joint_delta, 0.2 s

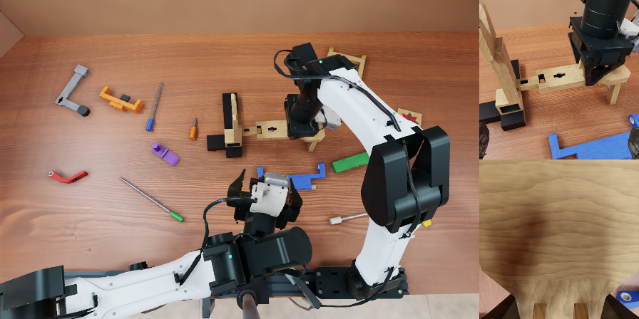R joints 18 119 94 -64 -6 105, 377 -112 80, -1 10 -99, -100 -4 1, 48. L joints -77 78 42 -7 -57 -37, 213 -27 190, 91 -19 -38, -21 -98 -3, 94. Camera 62 30 787, 31 0 -95, -1 -100 0

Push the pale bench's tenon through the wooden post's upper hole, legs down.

R505517528488503497488
